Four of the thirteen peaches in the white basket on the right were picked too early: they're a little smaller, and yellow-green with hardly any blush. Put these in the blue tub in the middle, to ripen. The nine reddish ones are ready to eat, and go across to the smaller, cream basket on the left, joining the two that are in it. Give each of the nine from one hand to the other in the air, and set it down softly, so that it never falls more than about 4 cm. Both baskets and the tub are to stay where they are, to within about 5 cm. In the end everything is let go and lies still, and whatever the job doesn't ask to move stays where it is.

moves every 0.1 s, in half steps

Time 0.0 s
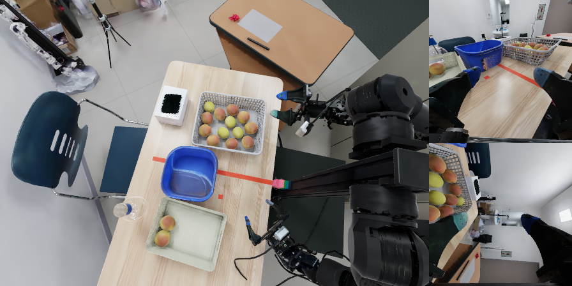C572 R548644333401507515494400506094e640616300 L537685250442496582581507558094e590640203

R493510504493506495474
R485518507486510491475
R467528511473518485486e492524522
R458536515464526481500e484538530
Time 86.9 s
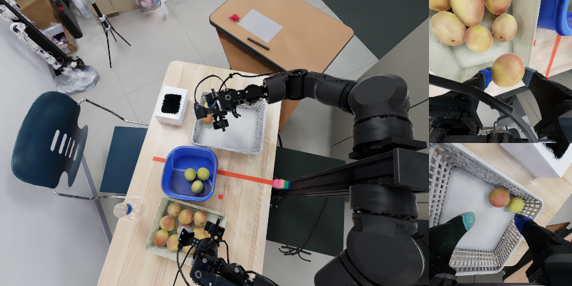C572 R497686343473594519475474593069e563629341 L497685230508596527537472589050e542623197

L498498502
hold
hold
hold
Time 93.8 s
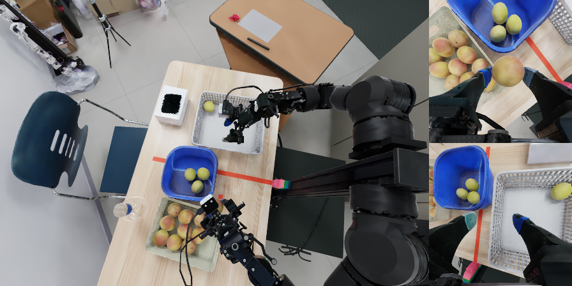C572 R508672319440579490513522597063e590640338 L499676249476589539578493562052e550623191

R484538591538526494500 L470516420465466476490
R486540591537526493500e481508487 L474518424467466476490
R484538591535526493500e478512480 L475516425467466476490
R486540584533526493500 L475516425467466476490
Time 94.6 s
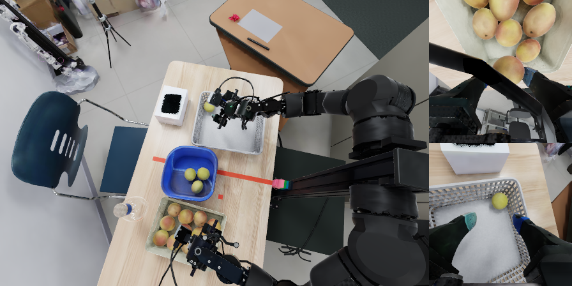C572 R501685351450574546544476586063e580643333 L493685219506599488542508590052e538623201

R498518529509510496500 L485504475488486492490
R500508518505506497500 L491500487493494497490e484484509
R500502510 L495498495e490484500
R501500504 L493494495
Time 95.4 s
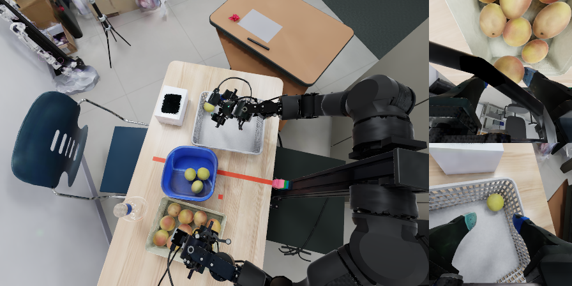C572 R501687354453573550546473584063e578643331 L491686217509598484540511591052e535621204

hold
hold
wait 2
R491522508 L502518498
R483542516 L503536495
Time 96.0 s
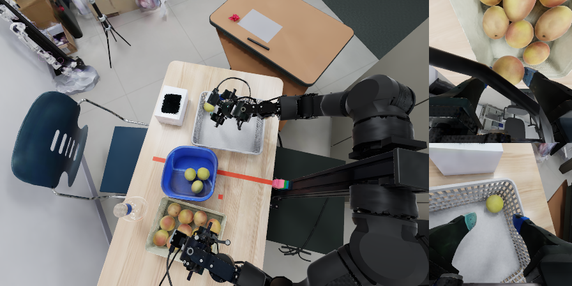C572 R500688355452572551547472584063e578643330 L490686217508598484539512592052e535621204

R478564523 L511554494
R473572528 L516566497
R478566525 L516562497
R484556520 L514552497
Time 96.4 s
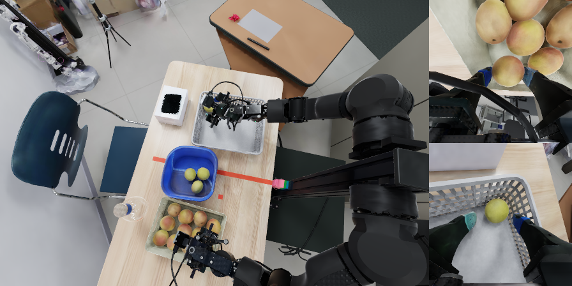C572 R494701360452572550546472584063e568642326 L491696215507599485538511592052e535625207

R489538515 L510536500
R494526509 L509524502
R497514505500500498460 L505514505500502498514
R500508502500500498460 L505510503500502498511
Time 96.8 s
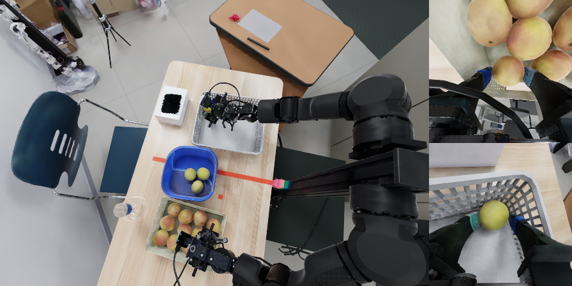C572 R492706362453572551547471584048e558637324 L492701215508598485538511592057e535627209

R500504498498500500469 L505506503500502498508
R502504498498500500473 L505504503
R502504498498500500473 L505504503
R502504498498500500473 L505504503
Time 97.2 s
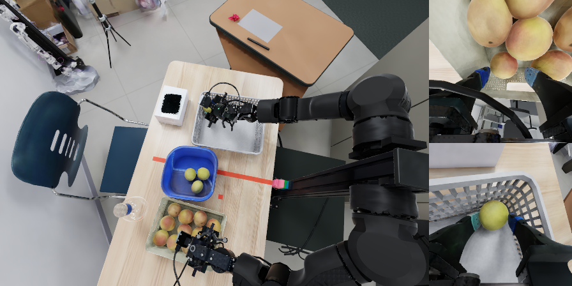C572 R492706363453572551547471584046e558636323 L492701215508598484538512592061e535627209

R502504498 L503504504
R502502498 L503502504
L503502504
hold
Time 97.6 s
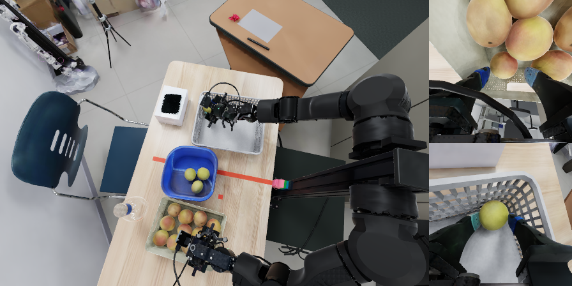C572 R492706362453572551547472584046e558637323 L492702214508598484538512592061e535627210

hold
hold
R498478488500496498490 L500488500505506505500
R497458476500492498490 L496474501508510509500
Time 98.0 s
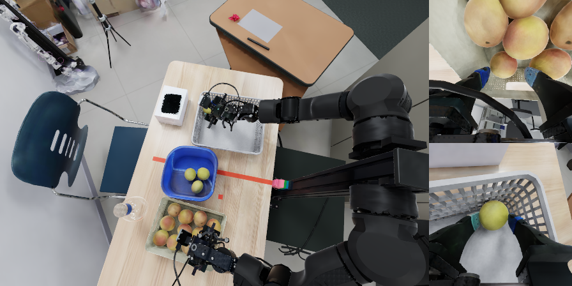C572 R492704359454575548545474585046e561638324 L493700216507599485542511590061e537626207

R490432441500482500490 L495456505514518518500
R487418413500476498490 L493440507517526525500
R483420385500470498490 L498436513518530531516
R486428378500470498490 L503438516518530531516
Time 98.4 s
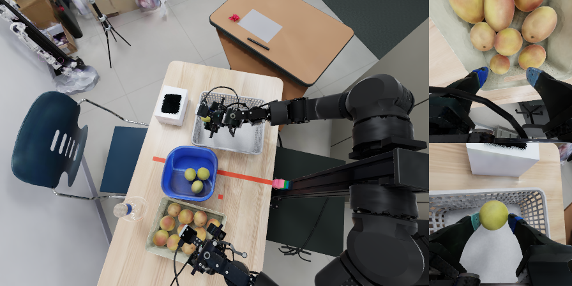C572 R491691341450578538529473592046e569642325 L492690221487599500557508582072e543621195

R492438377497472496490 L509442523520532531509
R491440371497472496490e491508467 L509444527520532531500
R487448364497470496490e479504457 L510446529520532531500
R485456362495468497490 L511448533520534531500
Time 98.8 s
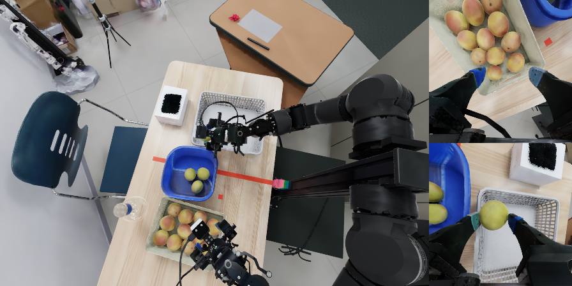C572 R491682319449581528512475596046e568644321 L494680228471594519572508569076e550616187

R476480370495466495490 L510452531518532529500
R465496376495464495490 L512456528516528527500
R464538413496470493490 L509462525513524524500
R463566448498474492490 L509466523512522520500
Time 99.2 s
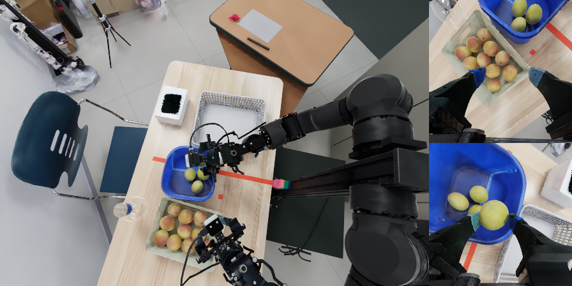C572 R484685293448585509484480597046e560641311 L496671236460582541584515553076e556611183

R473574485501484494490 L504472518509518516500
R476566503501490496490 L503476514507514515500
R483546506502494498490e471476496 L502482508504510511500
R487528509e475478499 L501486506504508507500
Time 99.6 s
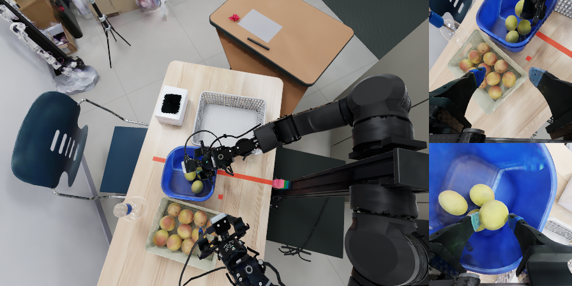C572 R481697291450587504476483596046e555637308 L498668240457576549587519546076e557609182

R488510513 L498492500501504506500
R494502511 L496494499
R494496499 L497496496
R494496499 L495496497
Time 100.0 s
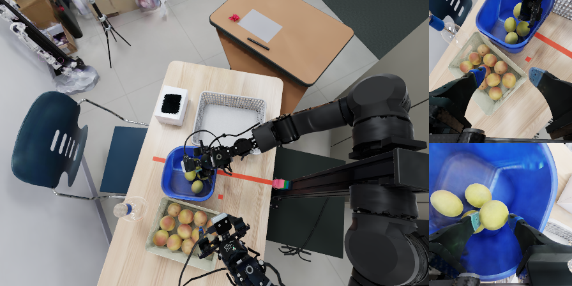C572 R480698293451587505477481595046e553636308 L498667240457575550587520545076e558609182

R494496501 L495496497
R494496501 L495494497
R496496503 L495494497
L498496498
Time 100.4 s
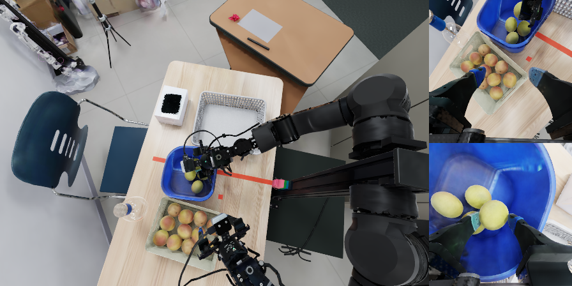C572 R480698293450586505477481595046e553636307 L498667240457575550587520545076e558608181

hold
hold
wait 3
R500498500500498500514
R502498500500498498510
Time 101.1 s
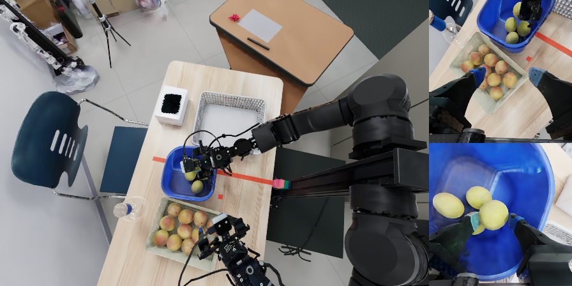C572 R479697292449586505476481595051e553636308 L498667240457575550587521544076e558608181

R508484498500500498507
R513470502
R519436494
R533418491
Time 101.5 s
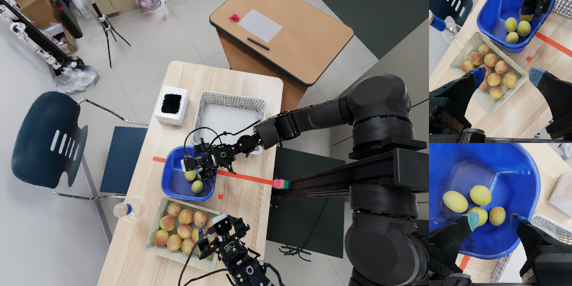C572 R482688292451587506477481595055e555637312 L498667240457575550587521544076e558608181

R530410488e511502547
R526418489e500492543
R519442494
R507454496
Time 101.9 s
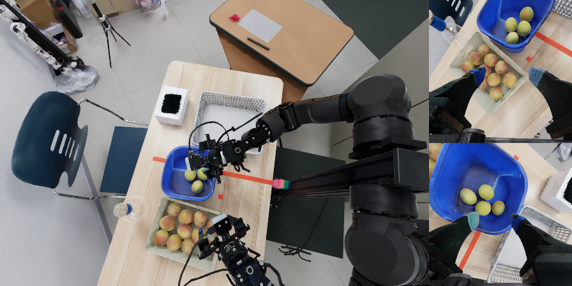C572 R488674290450587505476481595055e556637318 L498667240457575550587521544076e558608181

R506480499
R500494502
hold
hold
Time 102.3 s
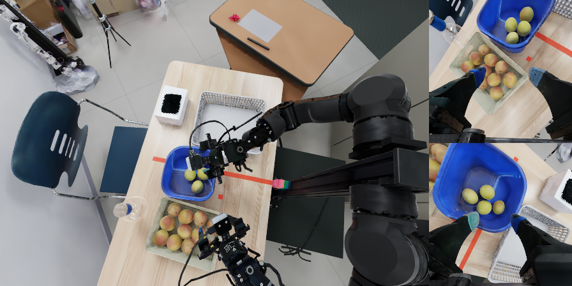C572 R488673290450587504476481595055e556637319 L498667240457575550587521544076e558608181

hold
hold
hold
hold
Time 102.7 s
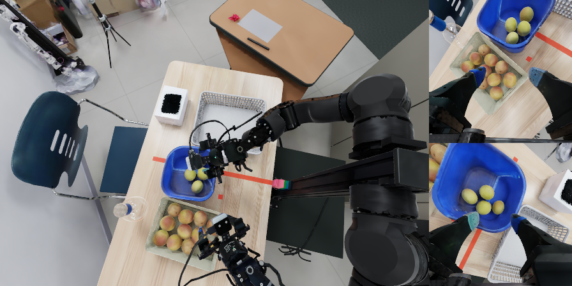C572 R488673290450586505476481595055e556637319 L498667240457575550587521544076e558608181

hold
hold
hold
hold
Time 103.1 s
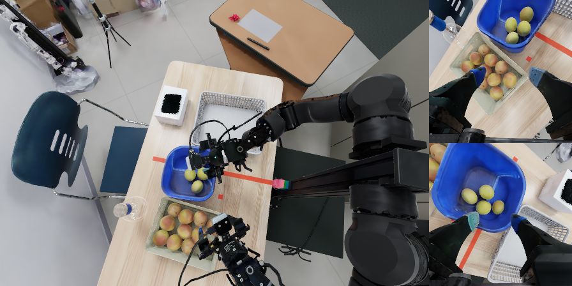C572 R488673290450586505476481595055e556637319 L498667240457575550587521544076e558608181

hold
hold
hold
hold
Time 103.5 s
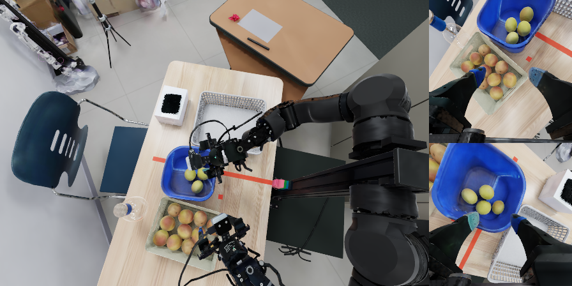C572 R488673290450587505476481595055e556637319 L498667240457575550587521544076e558608181

done
